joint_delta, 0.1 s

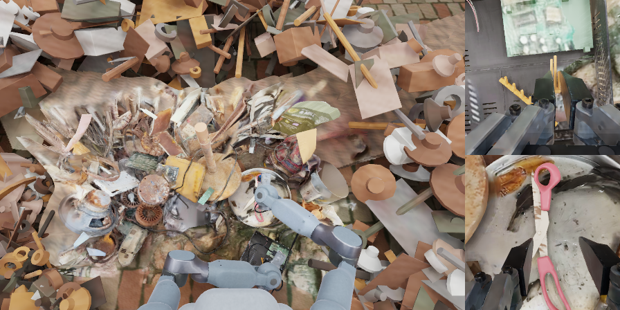R joints -8 63 -52 69 112 -24 52, 617 -138 154, 42 -4 -91, -10 -99 -1, 45. L joints 27 -89 70 -78 -94 24 -60, 277 -191 61, 28 -20 -94, -57 -82 0, 8. Camera 74 5 1551, 47 1 -88, 0 -100 0

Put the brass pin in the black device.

R500500500500500500500501 L507494507525510493517492
